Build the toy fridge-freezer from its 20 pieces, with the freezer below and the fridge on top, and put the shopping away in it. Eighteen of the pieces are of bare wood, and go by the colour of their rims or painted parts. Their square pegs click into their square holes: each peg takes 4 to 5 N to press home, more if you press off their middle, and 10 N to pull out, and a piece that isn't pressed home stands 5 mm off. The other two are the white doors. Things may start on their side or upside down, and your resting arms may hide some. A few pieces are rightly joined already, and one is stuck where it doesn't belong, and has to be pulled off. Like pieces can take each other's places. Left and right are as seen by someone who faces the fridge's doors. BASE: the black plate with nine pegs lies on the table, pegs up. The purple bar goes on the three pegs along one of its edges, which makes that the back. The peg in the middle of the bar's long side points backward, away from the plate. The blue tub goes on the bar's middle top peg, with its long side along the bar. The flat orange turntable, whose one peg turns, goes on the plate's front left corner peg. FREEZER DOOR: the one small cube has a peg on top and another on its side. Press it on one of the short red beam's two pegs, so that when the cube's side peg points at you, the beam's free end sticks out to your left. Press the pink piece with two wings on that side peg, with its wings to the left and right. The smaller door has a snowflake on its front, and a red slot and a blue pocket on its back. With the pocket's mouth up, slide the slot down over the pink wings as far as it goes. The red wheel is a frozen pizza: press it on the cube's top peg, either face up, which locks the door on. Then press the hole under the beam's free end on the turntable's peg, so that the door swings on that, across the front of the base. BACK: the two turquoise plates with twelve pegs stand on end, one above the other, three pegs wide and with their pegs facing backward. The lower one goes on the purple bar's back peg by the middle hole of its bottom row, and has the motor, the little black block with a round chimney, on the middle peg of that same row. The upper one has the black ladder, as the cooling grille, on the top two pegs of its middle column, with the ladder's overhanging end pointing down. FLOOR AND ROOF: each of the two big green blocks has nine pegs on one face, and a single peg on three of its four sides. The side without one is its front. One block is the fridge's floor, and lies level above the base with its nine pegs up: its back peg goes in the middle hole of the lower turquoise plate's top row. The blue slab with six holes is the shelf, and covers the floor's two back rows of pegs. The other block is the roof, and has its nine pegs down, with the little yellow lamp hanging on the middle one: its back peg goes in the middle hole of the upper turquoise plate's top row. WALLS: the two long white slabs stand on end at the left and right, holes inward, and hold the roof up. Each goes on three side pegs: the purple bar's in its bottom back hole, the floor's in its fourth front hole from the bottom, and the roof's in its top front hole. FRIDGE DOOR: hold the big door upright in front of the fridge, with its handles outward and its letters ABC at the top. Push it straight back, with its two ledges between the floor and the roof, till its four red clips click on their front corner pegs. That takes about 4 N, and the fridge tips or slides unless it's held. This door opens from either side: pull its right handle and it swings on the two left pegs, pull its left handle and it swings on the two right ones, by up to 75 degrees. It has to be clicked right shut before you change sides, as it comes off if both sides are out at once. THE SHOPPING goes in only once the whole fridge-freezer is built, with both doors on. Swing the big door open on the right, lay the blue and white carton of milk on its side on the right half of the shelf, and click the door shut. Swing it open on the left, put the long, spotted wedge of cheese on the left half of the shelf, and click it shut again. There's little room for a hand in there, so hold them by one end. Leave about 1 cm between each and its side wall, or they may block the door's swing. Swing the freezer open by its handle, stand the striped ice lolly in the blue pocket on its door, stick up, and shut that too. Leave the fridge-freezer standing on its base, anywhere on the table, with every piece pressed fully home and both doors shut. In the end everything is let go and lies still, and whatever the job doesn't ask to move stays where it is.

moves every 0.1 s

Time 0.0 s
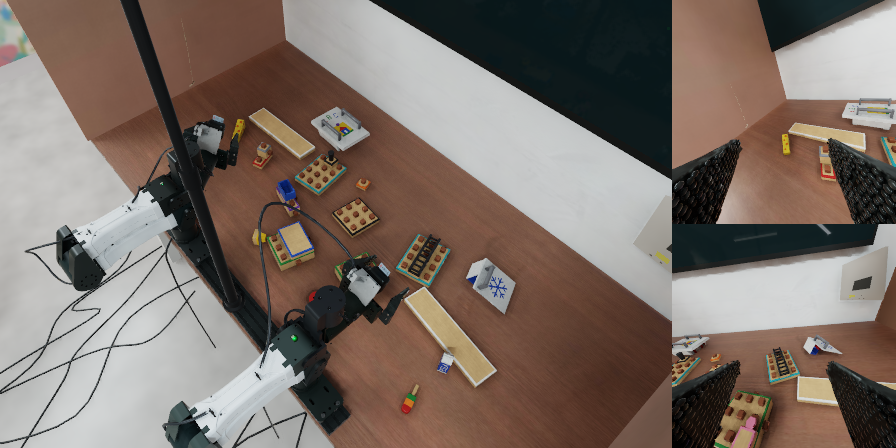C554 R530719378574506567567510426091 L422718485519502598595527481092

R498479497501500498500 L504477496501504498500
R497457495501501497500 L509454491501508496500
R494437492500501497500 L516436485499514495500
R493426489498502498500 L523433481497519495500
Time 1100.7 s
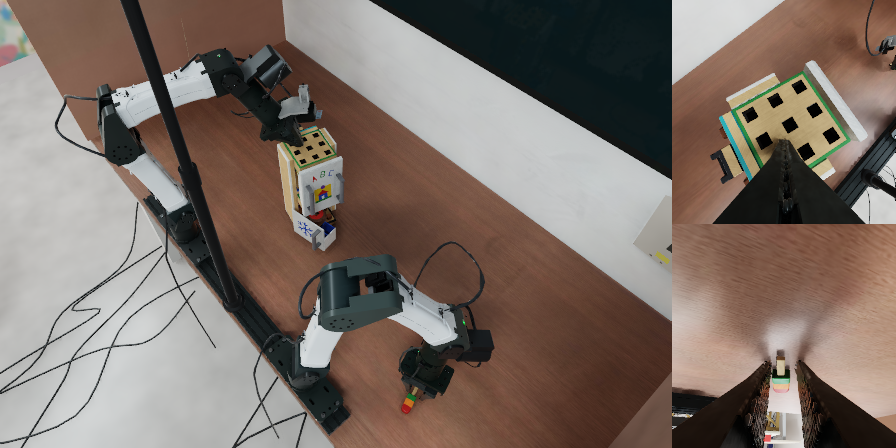C554 R544767329487597479586501450025 L478698452557582497494500400000

R497503499 L491533502497499514500
R497503499 L491533502497498514500
R497503499 L491532503497498513500
R497503499 L491532503497498513500
R497503499 L491532503497499513500
R497503499 L492531503497499513500
R497503499 L492531503497499513500
R497503499 L492531503497498513500
R496502500500501501474 L491532502497498513500
R496500500500501501474 L491532502497498513500
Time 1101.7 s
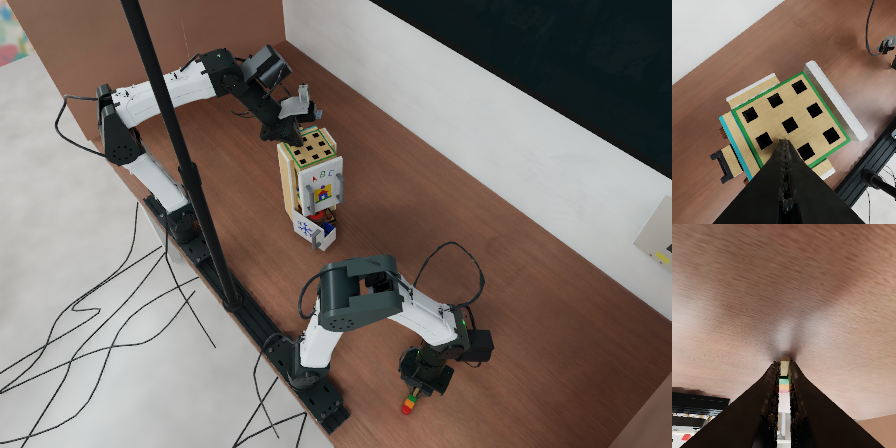C554 R544767328487597479587501450007 L478698452557582497494500400000

R497500500500501501492 L492531503497499513500
R497500500500501501494 L492530503497499513500
R498500501500501500494 L492531503497499513500
R498500501500501500494 L491532502497498513500
R497500500 L491533502497498514500
R497500500 L491532503497498513500
R497500500 L492531503497499513500
R497500501 L492531503497499513500
R499490501 L492531503497499513500
R501480501500500499494 L491532502497498513500
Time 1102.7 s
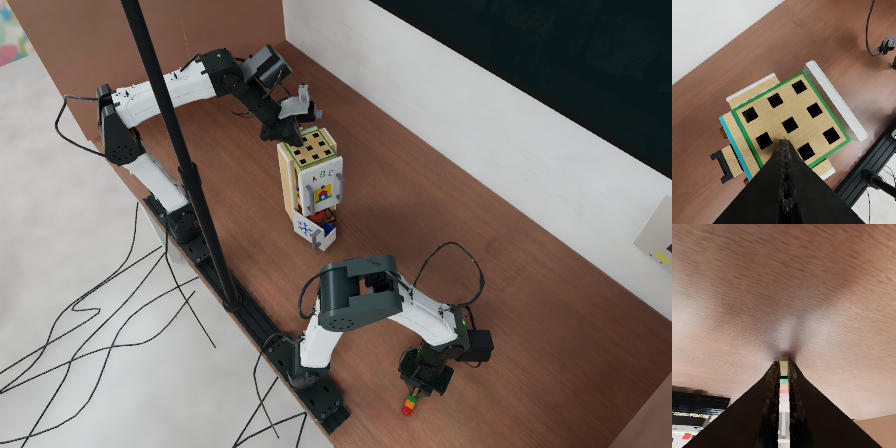C554 R543767328485597479587503450006 L478698452557582496494500400000

R500472508503498499494 L491532502497498513500
R505465515507496496494 L491532503497498513500
R502469528513493495494 L492530503497499513500
R495476538517490497494 L492530503497499513500
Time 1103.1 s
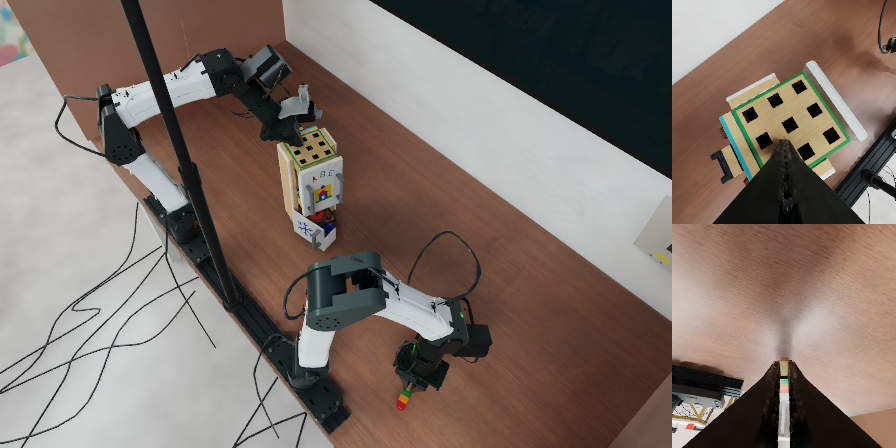C554 R539760331483597482588507453006 L478698452557582496494500400000

R494484535516491499494 L492531503497499513500
R490486539518490500494 L491532502497498513500
R486486543520489501494 L491533502497498514500
R488487536517491501494 L491532503497498513500
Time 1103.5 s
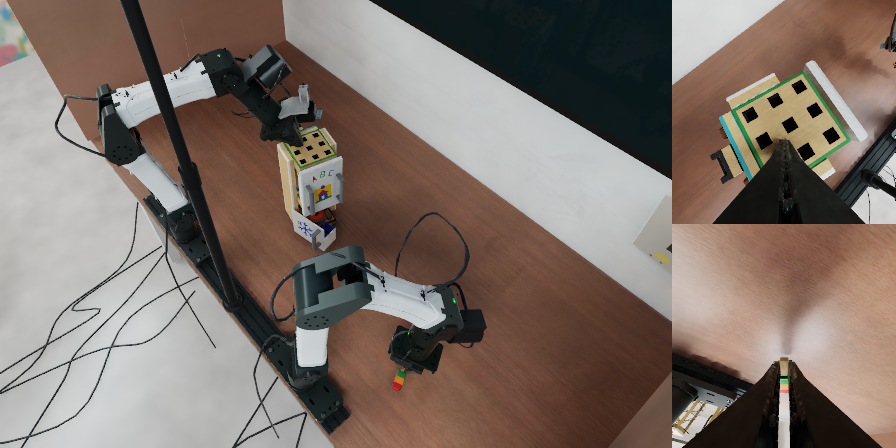C554 R537756341484599495592514464006 L478698452557582496494500400000

R485487538519490501494 L491531503497499513500
R482486542521489502494 L492531503497499513500
R484487536518491502494 L492531503497498513500
R484486539519491502494 L491532502497498513500
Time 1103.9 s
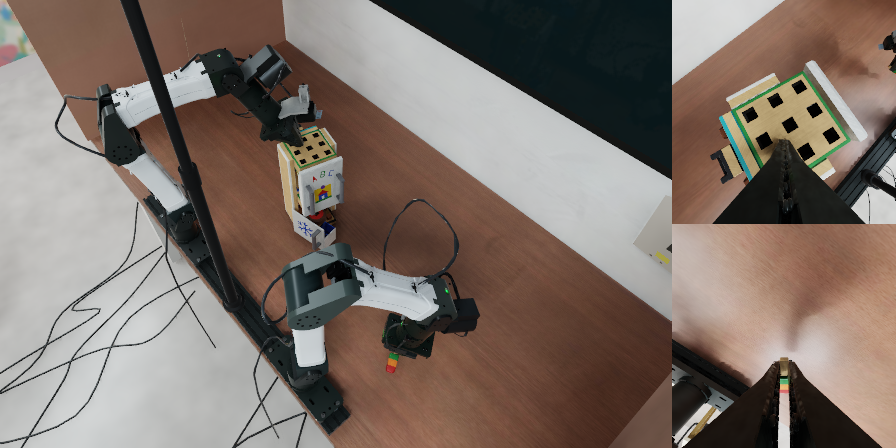C554 R533754350481598508595520475006 L478698452557582496494500400000

R481485542521489503494 L491532503497498513500
R483486536518491502494 L492531503497499513500
R482485538519491502494 L492530503497499513500
R479483542521490503494 L492531503497499513500
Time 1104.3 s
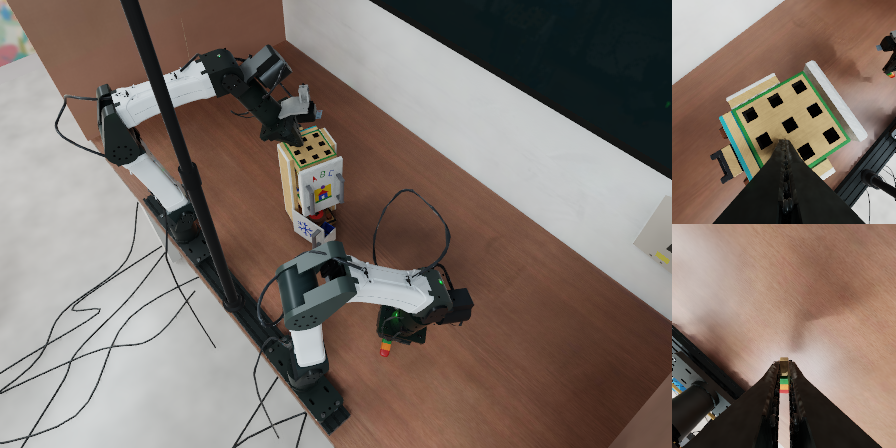C554 R530752358478596518596525486006 L478698452557582496494500400000

R482485536518491503494 L491532502497498513500
R482484538520491503494 L491533502497498514500
R480482542521490503494 L491532503497498513500
R482484535518492502494 L491531503497499513500
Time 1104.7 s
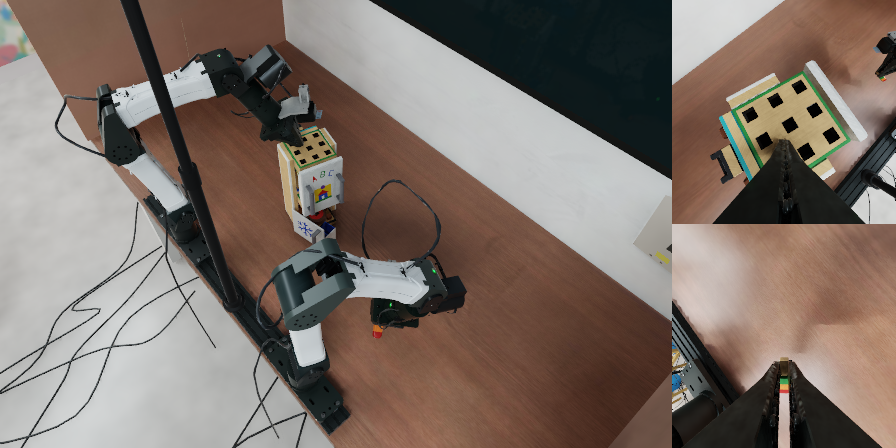C554 R524749369472591531596529502006 L478698452557582496494500400000

R481483537520491503494 L492531503497499513500
R479482541522490503494 L492531503497498513500
R482484535518491503494 L491532503497498513500
R481483537520491504494 L491532503497498513500
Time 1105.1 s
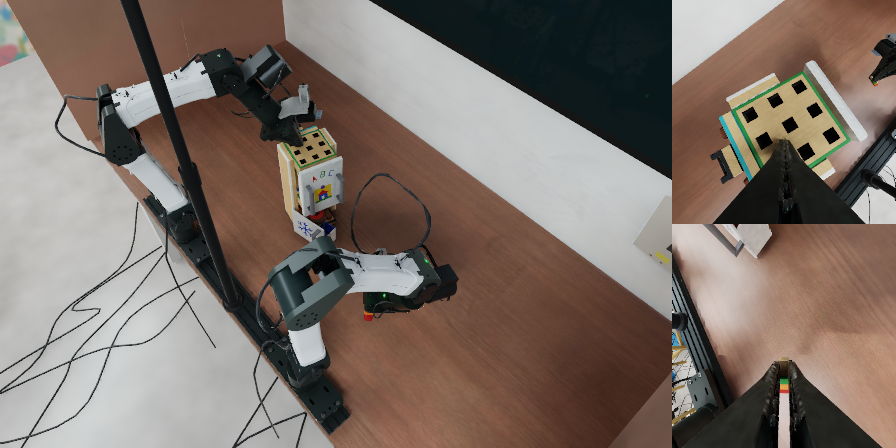C554 R519746378465584541594531516006 L478698452557582496494500400000

R481482541521490505494 L491531503497499513500
R483484534518492504494 L492530503497499513500
R483483536519492505494 L492531503497499513500
R483480540521491504494 L491532503497498513500
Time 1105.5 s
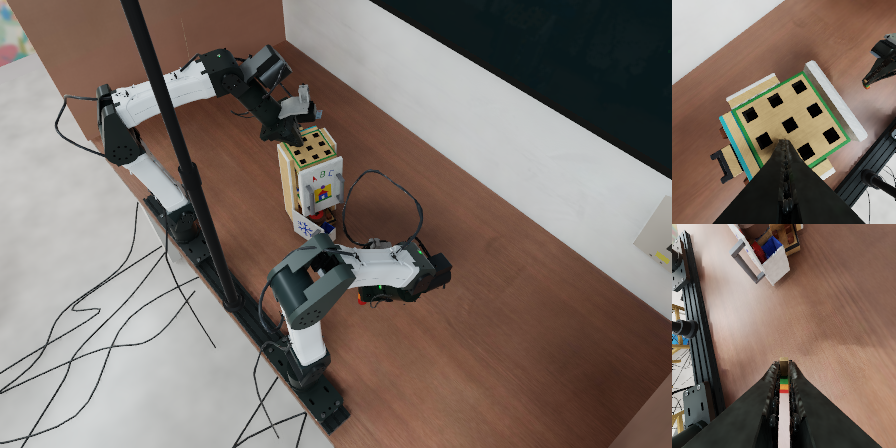C554 R515744387460577549591529529006 L478698452557582496494500400000

R484482535518492505494 L491532502497498513500
R484480537520491505494 L491532503497498513500
R484477541522490505494 L492531503497499513500
R486478536519491504494 L492531503497499513500
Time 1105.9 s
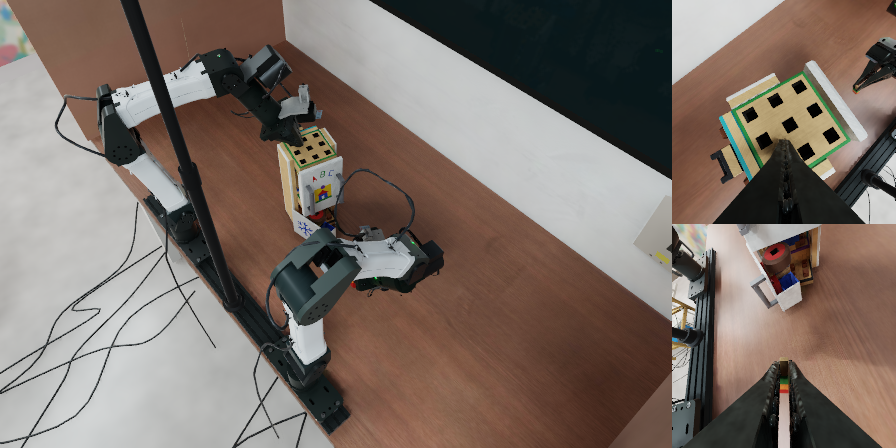C554 R510742397452568555587526543006 L478698452557582496494500400000

R485475538520491505494 L492531503497499513500
R485473543523490504494 L491532503497498513500
R488475536519492504494 L491532503497498513500
R485473536520491506494 L491531503497498513500
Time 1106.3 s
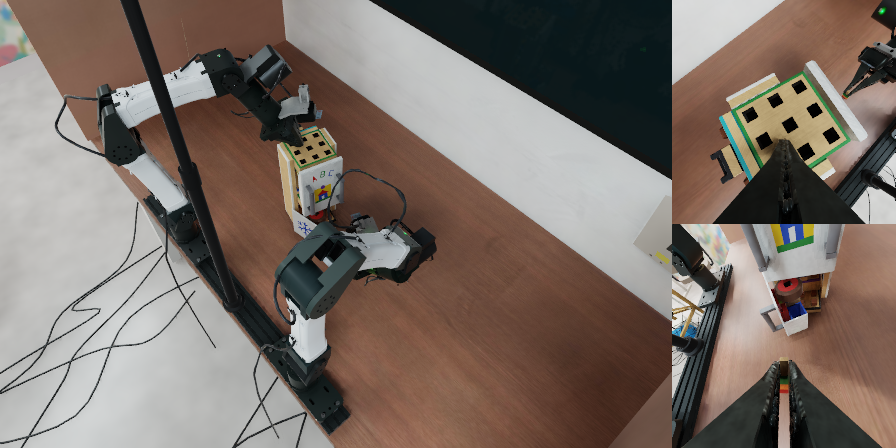C554 R506740405446559560582522553006 L478698452557582496494500400000

R484471540522490506494 L492531503497499513500
R486473535519491505494 L492531503497499513500
R484472535519491506494 L492531503497499513500
R484471537520490506494 L491532503497498513500
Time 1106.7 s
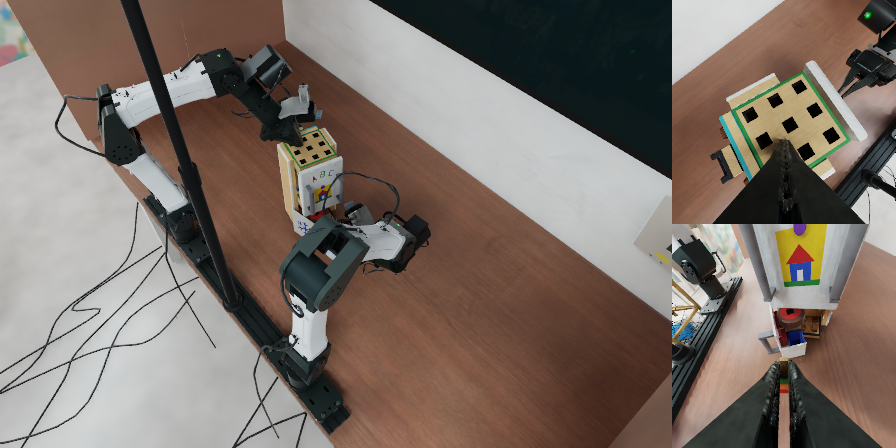C554 R502737416439547563575511565006 L478698452557582496494500400000

R484473532517491507494 L491532502497498513500
R485474528515492508494 L491531503497498513500
R486475526514492508494 L492530503497499513500
R486476526513492508494 L492531503497499513500
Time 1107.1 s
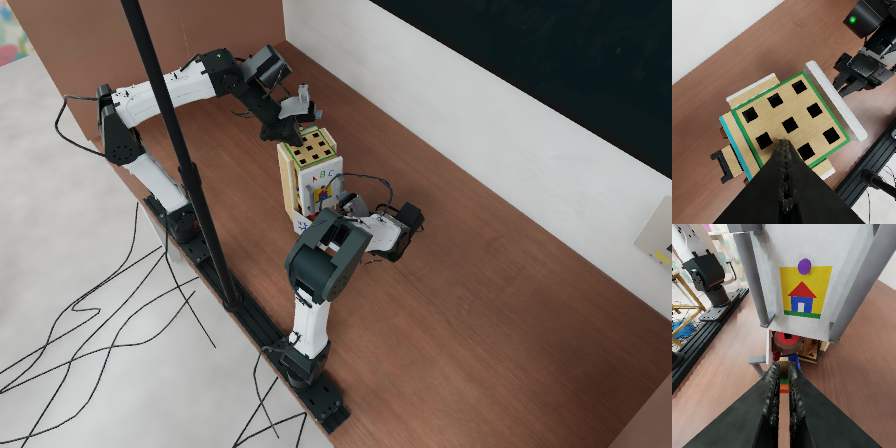C554 R498734424432537563569503572006 L478698452557582496494500400000

R487477522511493507494 L491532503497499513500
R490478518509494507494 L491532502497498514500
R492482514507495506494 L491532503497498513500
R494487511507496506494 L491532503497498513500
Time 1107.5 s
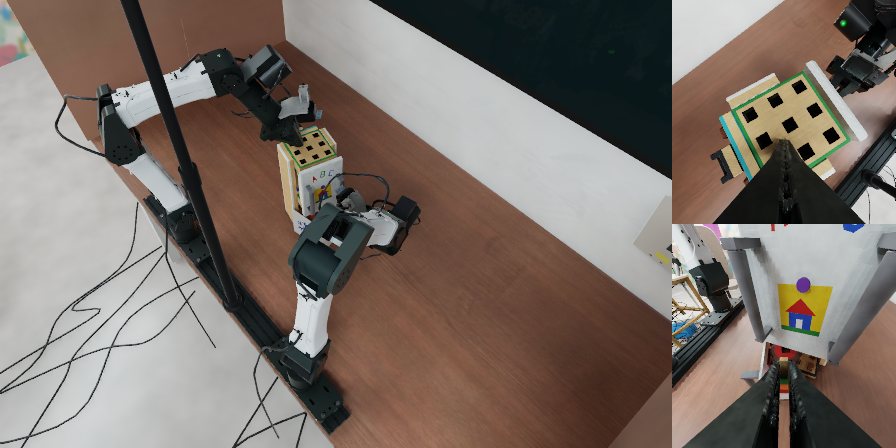C554 R496733428429532562566500575006 L478698452557582496494500400000

R494490509506497505494 L491532503497499513500
R493492508505497505494 L492530503497499513500
R490495506504496506494 L492531503497499513500
R489497503502496507494 L491532503497498513500
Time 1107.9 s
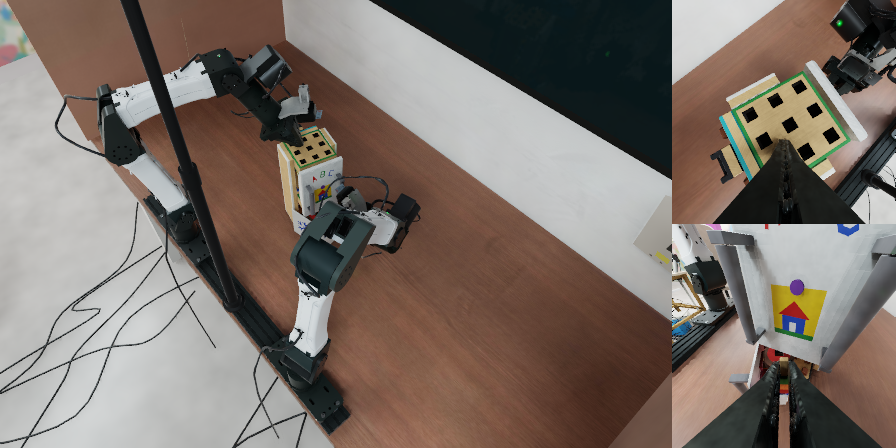C554 R496733430428530563565495576006 L478698452557582496494500400000

R490496501501497507494 L491532502497498513500
R491493500501497506494 L491531503497498513500
R491493500501497506494 L492530503497499513500
R491493499501497506494 L492531503497499513500
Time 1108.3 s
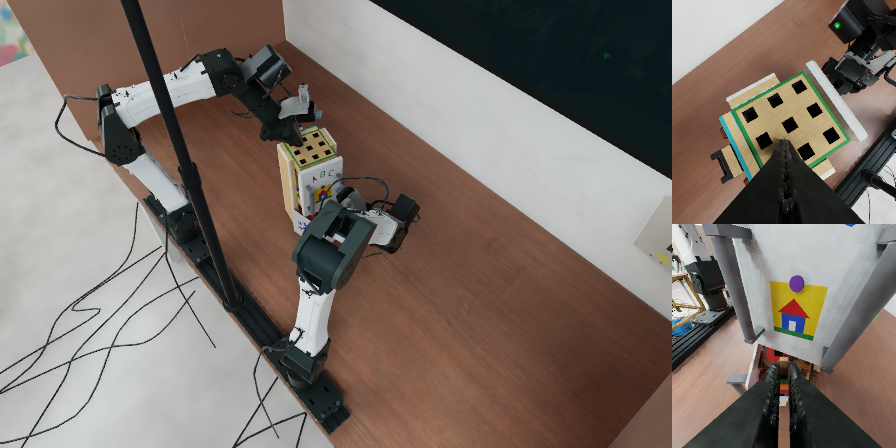C554 R496734431428529563565495576006 L478698452557582496494500400000

R491493499501497506494 L491532503497498513500
R491492499501498506494 L491533502497498514500
R491493499501498506494 L491531503497498513500
R491493499500497506494 L492531503497499513500
R491491499500497506494 L491532503497499513500
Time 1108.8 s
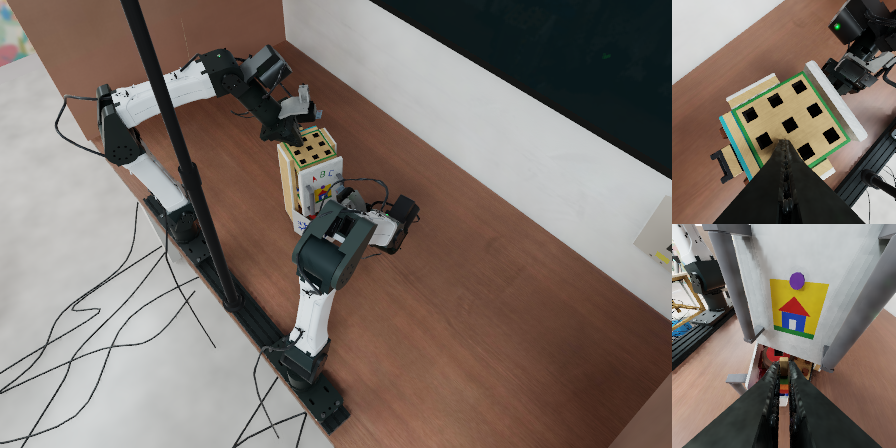C554 R496734430428529563565496576006 L478698452557582496494500400000

R492491500501497505494 L491532503497498513500
R492490501502497505494 L491532503497498513500
R493490501502497505494 L492530503497498513500
R492490501502497505494 L492530503497499513500
R492490501502497504494 L491531503497499513500
R492490501502497504494 L491533503497498514500
R492490501502497505494 L491532502497498514500
R493490501502497504494 L491532503497498513500
R492491501502497505494 L491533503497499514500
R493490501502497504494 L491532503497499513500
R492491501502497505494 L491532503497498513500
R493490501502497504494 L491532503497498513500
R493490501502497505494 L492531503497498513500
R493490501502497504494 L492530503497499513500
R493490502502497504494 L492531503497499513500
R493490502502497504494 L491532503497498513500
R493490502503497504494 L491533502497498514500
R493490502503498504494 L491532503497498513500
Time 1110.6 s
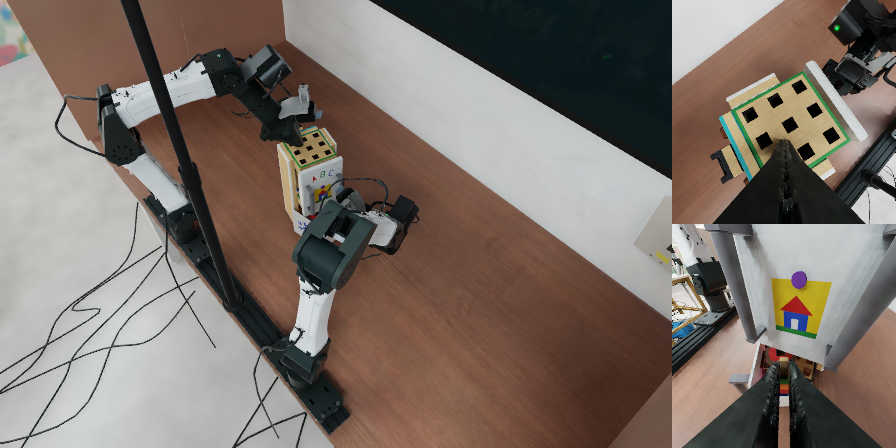C554 R495734430428529563565497576006 L478698452557582496494500400000

R493490501502497504494 L491531503497499513500
R492491500501497505494 L492531503497499513500
R492491500501497505494 L492531503497498513500
R493490502502497504494 L491532503497498513500
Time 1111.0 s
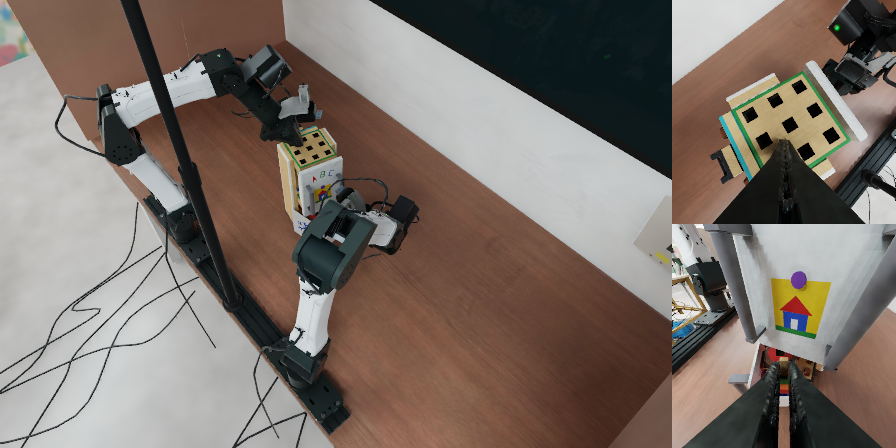C554 R495734430428529563565497576006 L478698452557582496494500400000

R493490502502497504494 L491532503497498513500
R493490502502497504494 L492531503497499513500
R493490502502497504494 L492530503497499513500
R493490502502497504494 L492531503497499513500
R493490502502497504494 L491532503497498513500
R493490502502497504494 L491533502497498514500
R495491502503498503494 L491532503497498513500
R498492502503499502494 L491531503497499513500
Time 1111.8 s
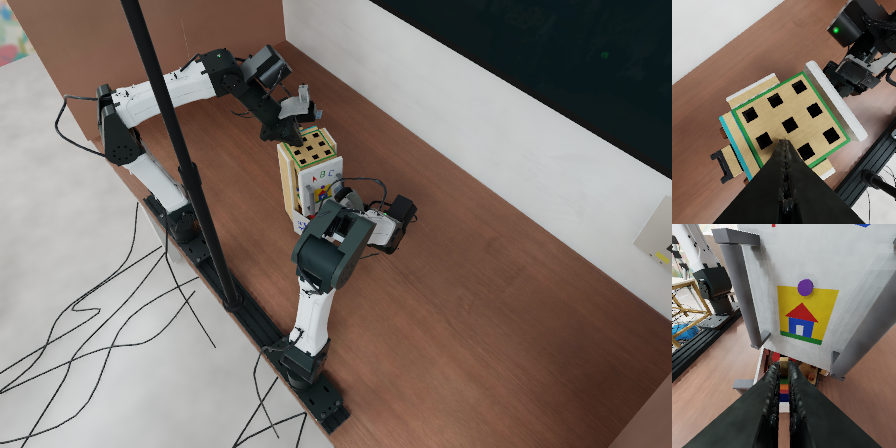C554 R494734430426527562563498577006 L478698452557582496494500400000

R500494502 L491531503497499513500
R500495502 L492531503497498513500
R501496502 L491532503497498513500
R501496502 L491532503497498513500
R501496502 L492531503497499513500
R501496502 L492530503497499513500
R501496502 L492531503497498513500
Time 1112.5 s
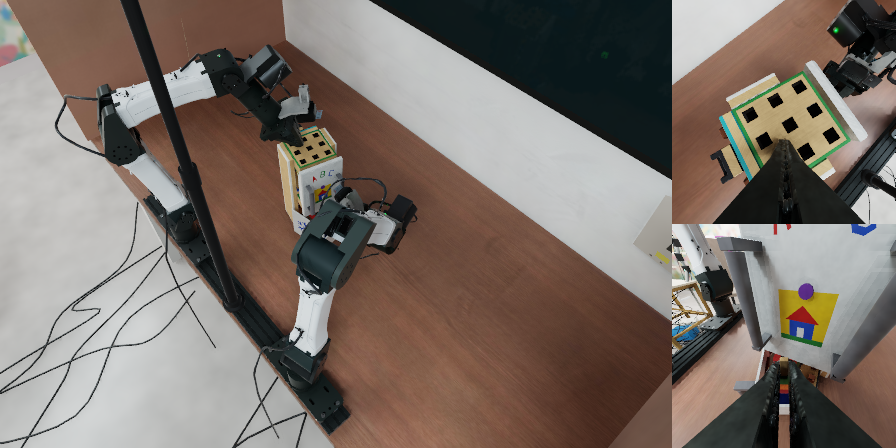C554 R493733430425525561563499578006 L478698452557582496494500400000

R501497502 L491532503497498513500
R501497502 L491533503497498514500
R501497501 L491531503497499513500
R501497501 L491532503497499513500
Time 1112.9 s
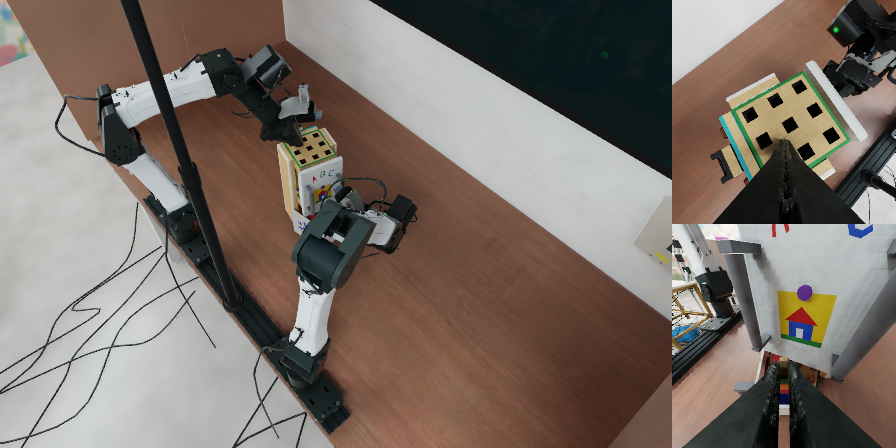C554 R493733430425525561563499577006 L478698452557582496494500400000

R501498501 L491532503497499513500
R501498501 L491531503497498513500
R501500503 L492531503497498513500
R502502504502499499494 L492531503497498513500
R502505504502498500494 L491531503497499513500
R502508504502498500494 L491532503497499513500
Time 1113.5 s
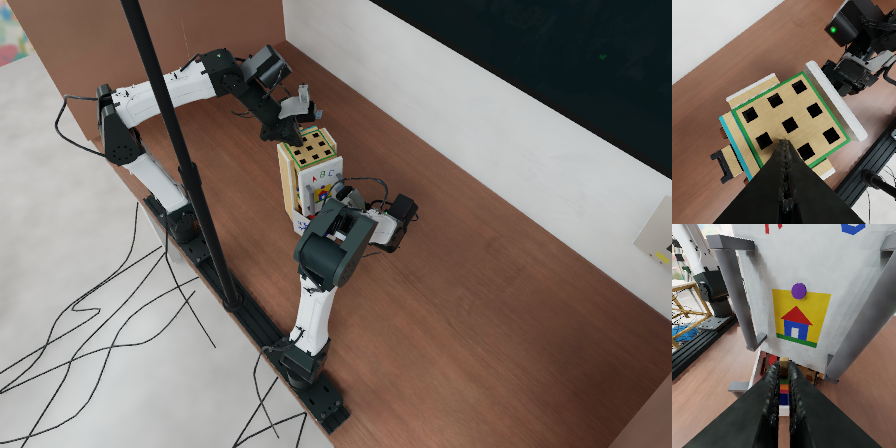C554 R494734431425524561563498578006 L478698452557582496494500400000

R501509502502498500494 L491532503497498513500
R500508501502498500494 L491531503497498513500
R500506501502498499494 L492530503497498513500
R499506500 L492530503497499513500
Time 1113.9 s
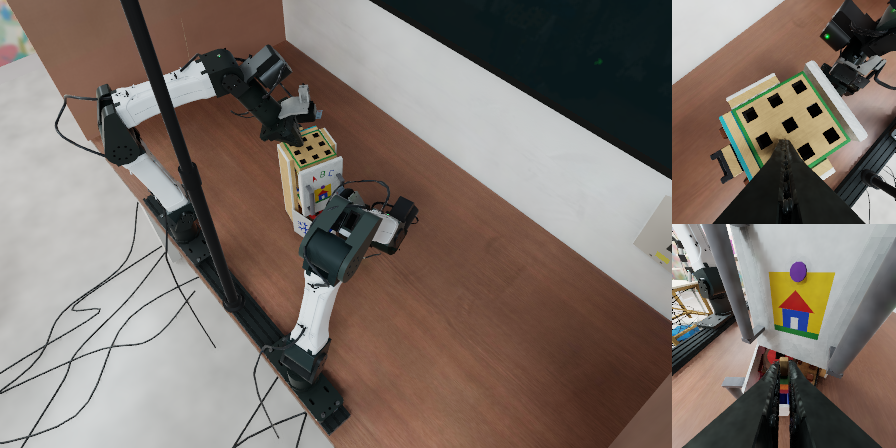C554 R494736432424523560562498579006 L478698452557582496494500400000

R498507499501499500494 L491532503497498513500
R498508498 L491533502497499514500
R497510496 L491532502497498513500
R497512496 L491531503497499513500
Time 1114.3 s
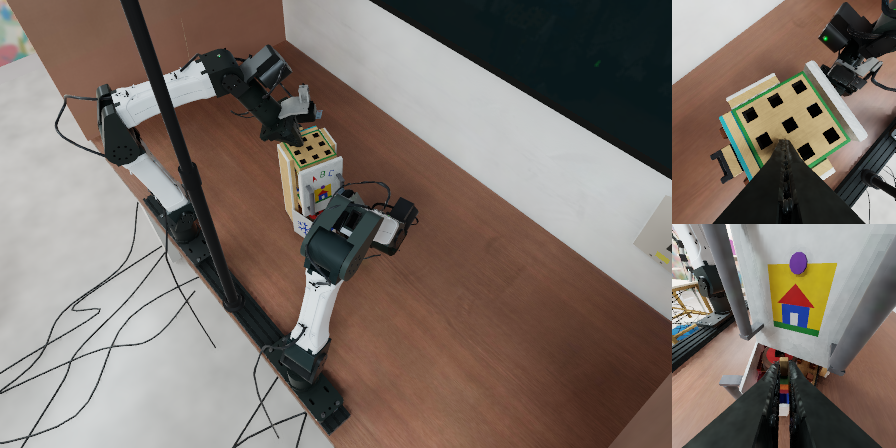C554 R494737432424523560561497579006 L478698452557582496494500400000

R496514495 L491531503497499513500
R496514494 L492531503497499513500
R495515493497499501494 L491532503497498513500
R495517493497499501494 L491532503497498513500
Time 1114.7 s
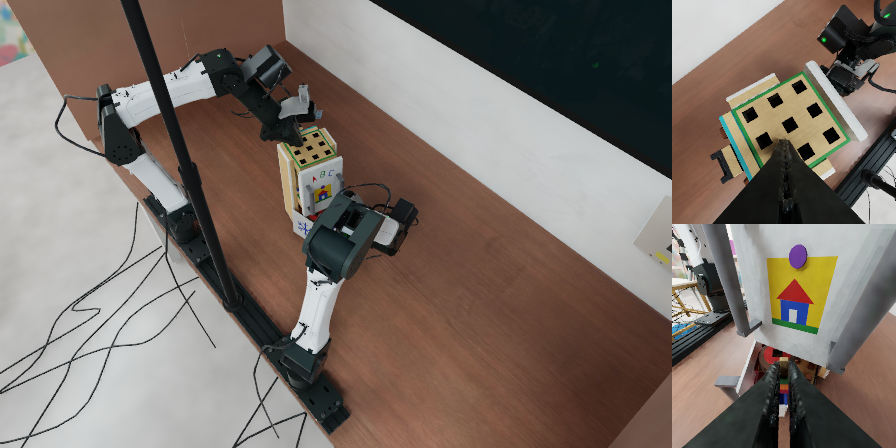C554 R494738432423521560561496579006 L478698452557582496494500400000

R496519494497500501494 L491531503497498513500
R496521494496500500494 L492530503497499513500
R496523493494501500494 L492531503497499513500
R496525492493501500494 L491532503497498513500
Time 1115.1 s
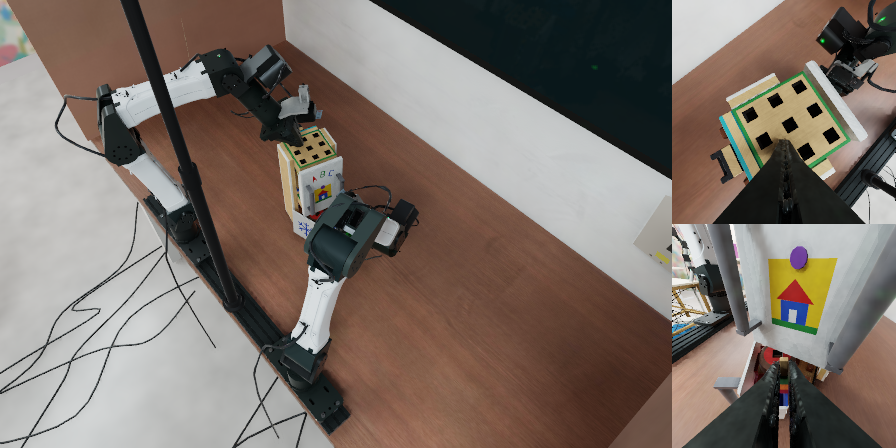C554 R495738433423519560560493579006 L478698452557582496494500400000

R495525492492501500494 L491532503497498514500
R495525491492501500494 L491531503497498513500
R500500500500500500494 L491532503497499513500
L491532503497499514500
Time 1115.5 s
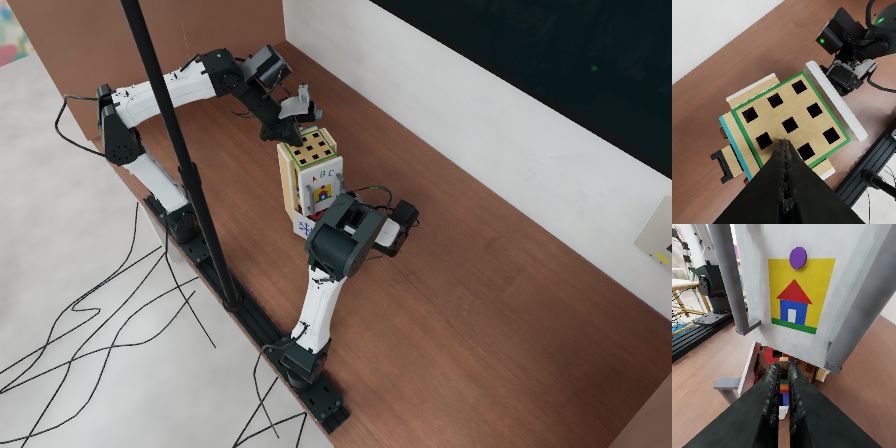C554 R495738433422518560560493579006 L478698452557582496494500400000

L491531503497499513500
L491532503497498513500
L491533503497498514500
L491532503497498513500
R500500500 L491532503497499513500
R500500500500500500494 L491531503497499513500
L492530503497499513500
L492531503497498513500
L491532503497498513500
L491532503497498514500
L491531503497499513500
L491532503497498513500
L491533502497498514500
L491531503497498513500
L492531503497499513500
R501494501501500499494 L491531503497499513500
R502488502502500498494 L491532503497498513500
R502484502502500498494 L491532503497498513500
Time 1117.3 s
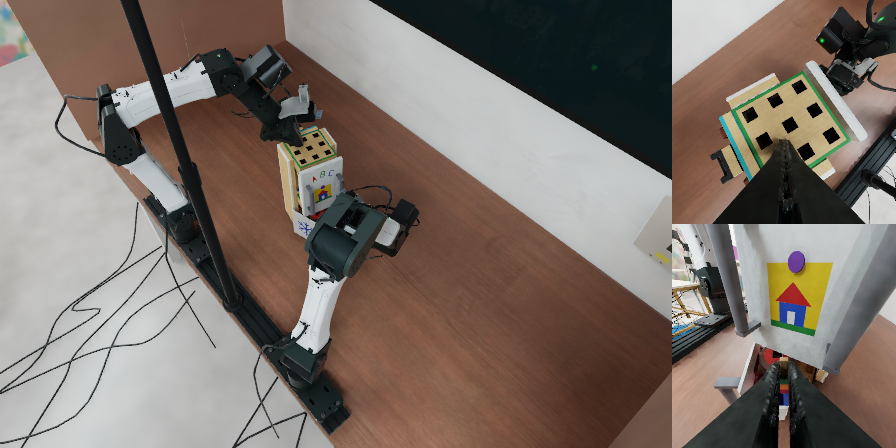C554 R495738433422518560560493580006 L478698452557582496494500400000

R502482501501501497494 L491531503497498513500
R501481499500501496494 L492530503497499513500
R501480498499501496494 L492531503497499513500
R500486496498501496494 L491532503497499513500
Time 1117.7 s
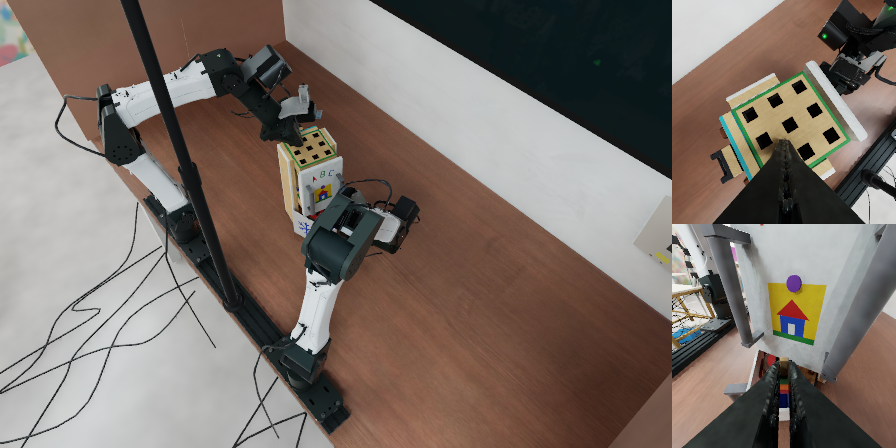C554 R494734432422519560561498579006 L478698452557582496494500400000

R500491495498501496494 L491532503497498514500
R500494495498501497494 L491532503497498513500
R501494497500501496494 L491532503497498513500
R501494499502500496494 L491532503497499513500
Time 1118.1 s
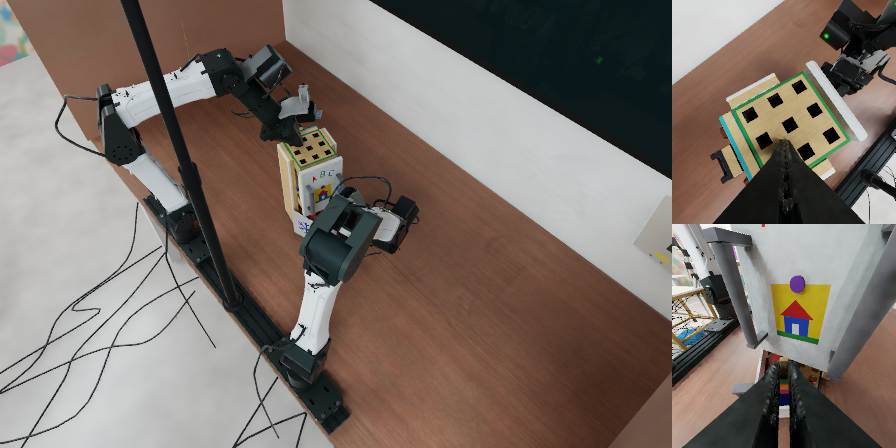C554 R494734431423522559561502579006 L478698452557582496494500400000

R501493499503500496494 L492531503497499513500
R501493499503500496494 L492531503497498513500
R501493500503500497494 L491531503497498513500
R502493500503500497494 L491532503497498513500
R501493499503500497494 L491531503497499513500
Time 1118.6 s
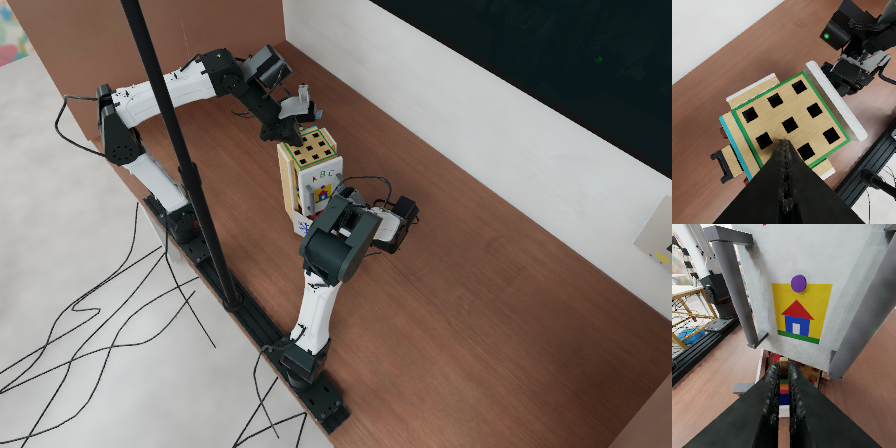C554 R494734431423522559561502579006 L478698452557582496494500400000

R502493500503500497494 L492530503497499513500
R502493500503501497494 L492531503497498513500
R502492500503501497494 L491532503497498513500
R501493499502500497494 L491532503497498514500
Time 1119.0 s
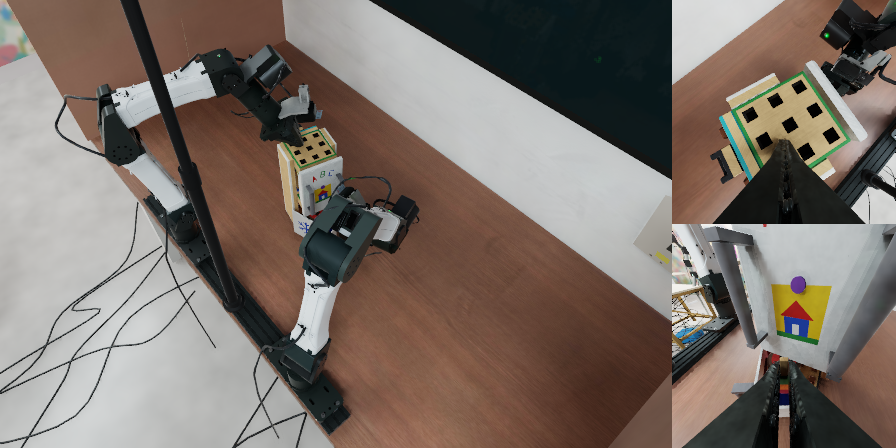C554 R494734431423522559561500579006 L478698452557582496494500400000

R500494498 L491531503497499513500
R501494499502500497494 L491532503497499513500
R502493500502501497494 L491533502497499514500
R502493500502501497494 L491531503497498513500
R501493499502500498494 L491532503497498513500
R501493499502500498494 L491532503497498513500
R501493500503500497494 L492531503497499513500
R502493500503500497494 L492530503497499513500
R502493500503500497494 L492531503497499513500
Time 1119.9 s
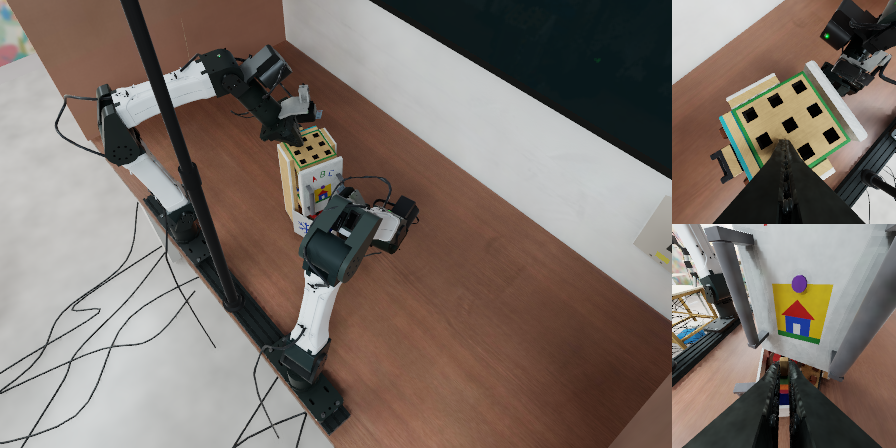C554 R494734431423523559561501579006 L478698452557582496494500400000

R502493500503500497494 L491532503497498513500
R502493500503501497494 L491532503497498514500
R502493500503501497494 L491532503497498513500
R501493499 L491532503497499513500
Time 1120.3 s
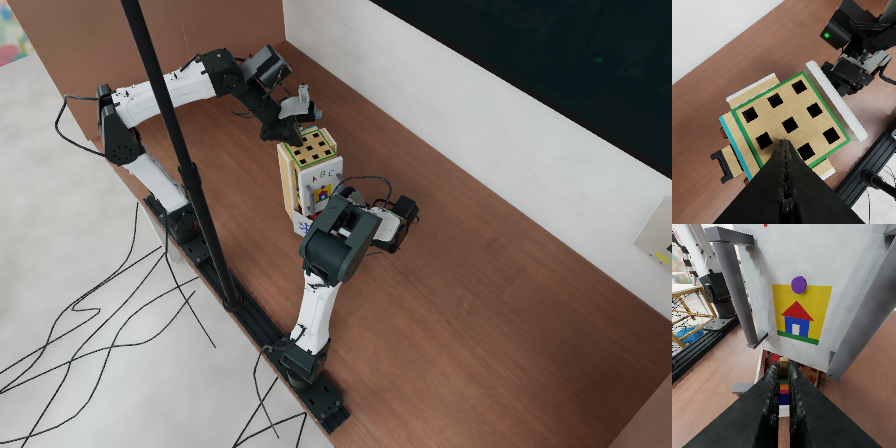C554 R494734431423523559561500579006 L478698452557582496494500400000

R500493498 L491532503497499513500
R500494498 L492531503497499513500
R500495498 L491531503497498513500
R500495498 L491531503497498513500
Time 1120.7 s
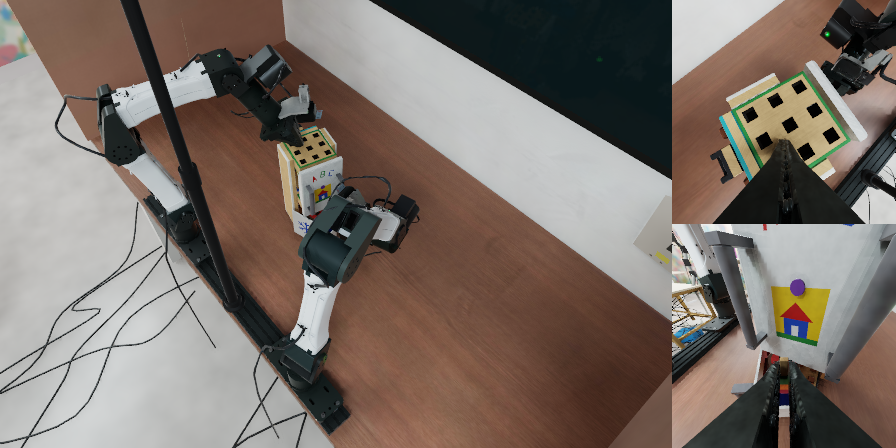C554 R494734431423522560561500579006 L478698452557582496494500400000

R500495498 L491532503497498513500
R500495497 L492531503497499513500
R500495498 L492530503497499513500
R500495498 L492531503497498513500
R500495497 L491532503497498513500
R500495498 L491532503497498514500
R500495498 L491531503497499513500
R500495498 L491532503497499513500
R500495498 L491533503497498514500
R500495498 L491532503497498513500
R500495498 L491532503497498513500
R500495498 L491531503497499513500
R500496497 L492530503497499513500
R500499497 L492531503497498513500
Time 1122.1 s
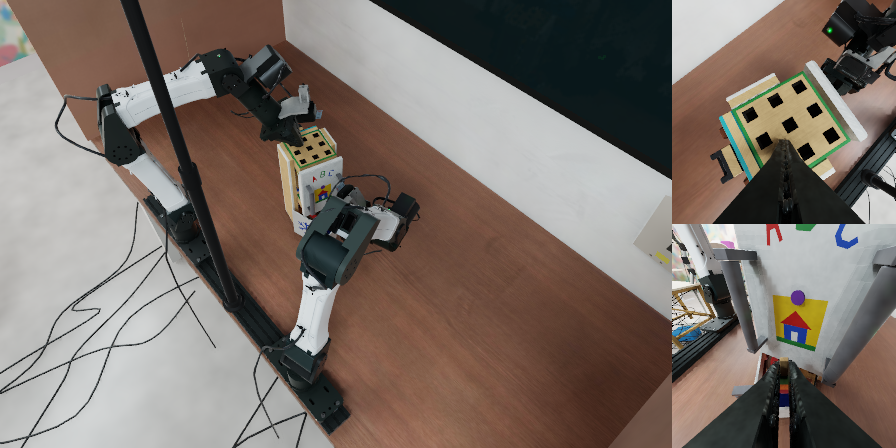C554 R494732431423523560561497579006 L478698452557582496494500400000

R499502497 L491532503497498513500
R499503497 L491532503497498514500
R499503497 L491531503497499513500
R499503497 L491532503497499513500
R498503497 L491533503497498514500
R499503497 L491532503497498513500
R499503497 L491532503497498513500
R499503497 L491531503497499513500
R499503497 L492530503497499513500
R499503497 L492531503497498513500
R498503497 L491532503497498513500
R498503497 L491532503497498514500
R499503497 L491531503497499513500
R499502497 L491532503497499513500
R499502497 L491533503497498514500
R499503498 L491532503497498513500
R499503497 L491532503497498513500
R499502497 L491531503497499513500
R499502497 L492530503497499513500
R499502498 L492531503497498513500
R499502498 L491532503497498513500
R499503497 L491532503497498514500
R499502497 L491531503497499513500
R499502497 L491532503497499513500
R499503497 L491533503497498514500
R499502497 L491532503497498513500
R499502498 L491531503497498513500
R499503497 L491531503497499513500
R499502497 L492531503497499513500
R499502497 L491531503497498513500
R499502498 L491532503497498513500
R499502497 L491532503497498513500
R499502497 L492531503497499513500
R499502498 L492530503497499513500
R499502498 L491531503497499513500
R499503497 L491532503497498513500
R499503497 L491532503497498514500
R499502497 L491531503497498513500
R499503497 L491532503497499513500
R498505498498499501494 L491533503497499514500
R497508498498498501494 L491531503497498513500
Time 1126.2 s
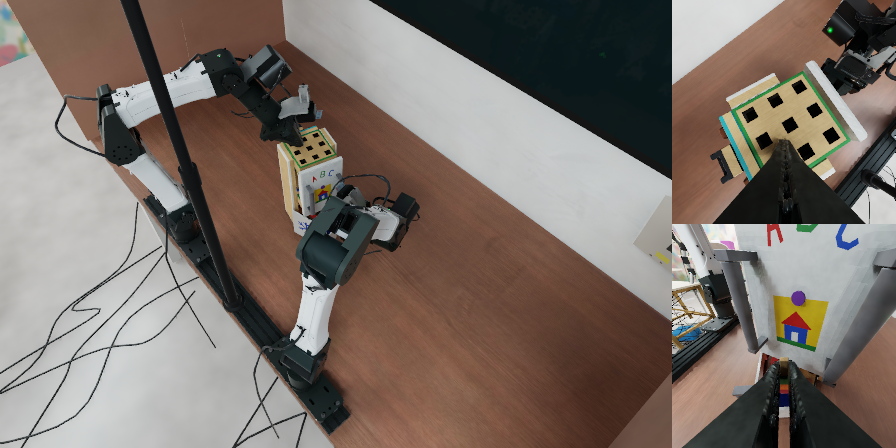C554 R494732431423523560561498579006 L478698452557582496494500400000

R498511499499497501494 L491532503497498513500
R499513502500497500494 L491532503497498513500
R501514505501496500494 L491531503497499513500
R501513505501496500494 L492530503497499513500
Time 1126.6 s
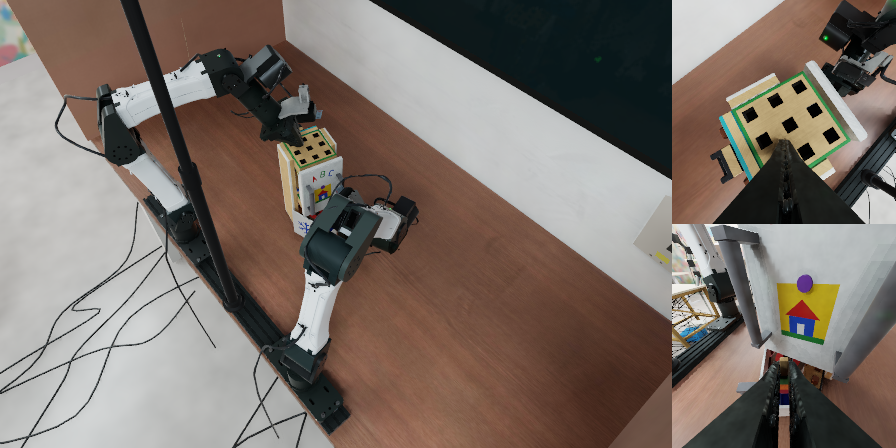C554 R493735430421523557559502580006 L478698452557582496494500400000

R501511505503496499494 L492531503497498513500
R501511504503496499494 L491532503497498513500
R501511505503496499494 L491532503497498514500
R501510505503496499494 L491531503497498513500
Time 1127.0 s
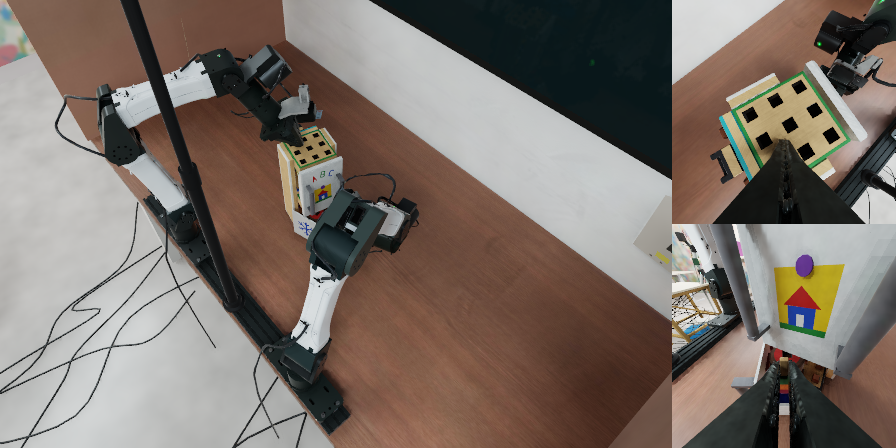C554 R493737431420523555557502582006 L478698452557582496494500400000

R500511503502497500494 L491532503497499513500
R499511502502498500494 L491532503497499514500
R498513501 L491531503497498513500
R498513500 L491532503497498513500
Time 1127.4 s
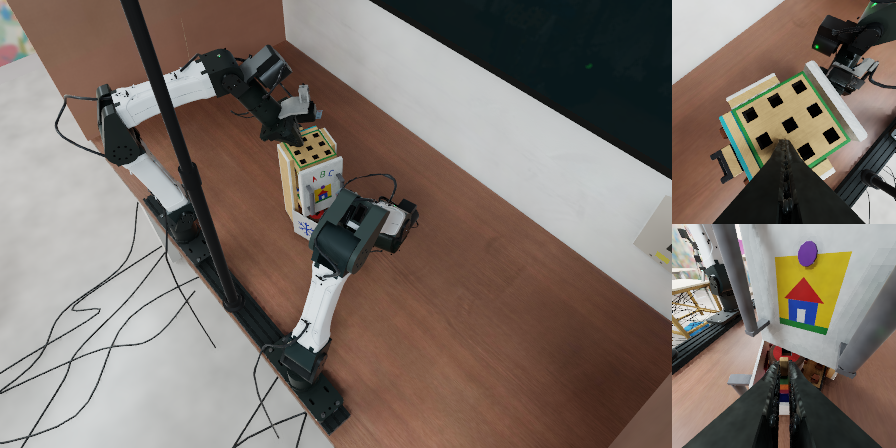C554 R493738431419523554556499583006 L478698452557582496494500400000

R497515498 L491533503497498514500
R497518497498499503494 L491531503497499513500
R496518497498499503494 L491531503497499513500
R496518497498499503494 L491532503497498513500
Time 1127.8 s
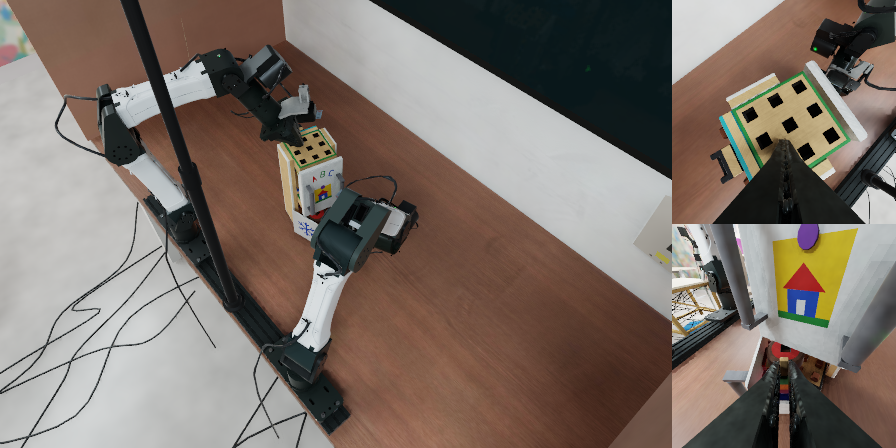C554 R493740431419523554555499583006 L478698452557582496494500400000

R496518497498499503494 L491532503497498513500
R496519496498499503494 L491531503497498513500
R496520496498499503494 L492530503497499513500
R497514498499499502494 L492531503497499513500
